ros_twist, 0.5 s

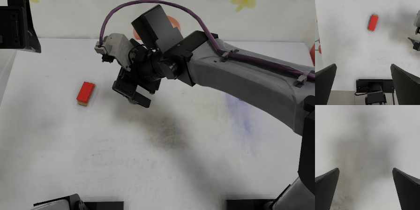R 320 96 82, 15 63 -76, 97 -26 -3, 87. L 276 277 326, 50 1 -86, -1 -100 -1, 87. Camera 59 48 614, 36 -1 -93, -1 -100 1

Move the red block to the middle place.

right_twist: {linear: {x: 0.005, y: 0.144, z: -0.006}, angular: {x: -0.03, y: 0.01, z: 0.00}}
right_gripper: {position: 0.087}
left_twist: {linear: {x: 0.000, y: 0.000, z: 0.000}, angular: {x: 0.00, y: 0.00, z: 0.00}}
left_gripper: {position: 0.087}
